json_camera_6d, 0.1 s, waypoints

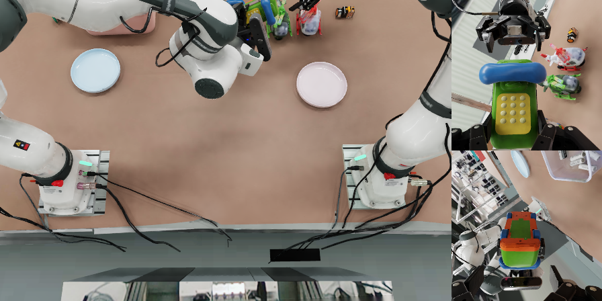R 178 -458 892, -81 59 -4, 43 64 64, 89. L 72 -403 909, 32 -75 59, 38 67 64, 61. Camera 1030, -1 -28 -96
{"right": {"position": [0.178, -0.458, 0.892], "rotation": [-0.400, -0.498, 0.769, 0.432, 0.638, 0.637], "gripper": 0.089}, "left": {"position": [0.072, -0.403, 0.909], "rotation": [0.867, -0.021, -0.498, 0.384, 0.666, 0.640], "gripper": 0.061}}

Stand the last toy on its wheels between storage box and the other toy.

{"right": {"position": [0.261, -0.463, 0.883], "rotation": [-0.416, -0.486, 0.768, 0.443, 0.629, 0.639], "gripper": 0.089}, "left": {"position": [0.017, -0.420, 0.927], "rotation": [0.833, -0.195, -0.518, 0.502, 0.661, 0.558], "gripper": 0.020}}
